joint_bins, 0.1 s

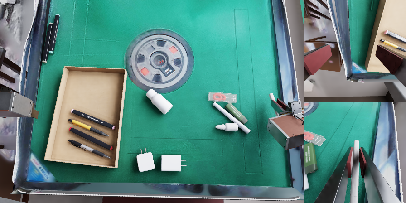R joints 108 -61 -104 -100 31 63 3, 525 -338 42, 70 20 -69, 27 -96 0, 11. L joints -114 -87 104 -109 -11 132 -19, 467 424 111, 0 1 -100, 0 -100 -1, 84. Camera 350 26 763, 24 3 -97, 2 -100 -2

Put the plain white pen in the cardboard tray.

133 124 127 120 130 138 128 0 128 128 128 128 128 128 128 255
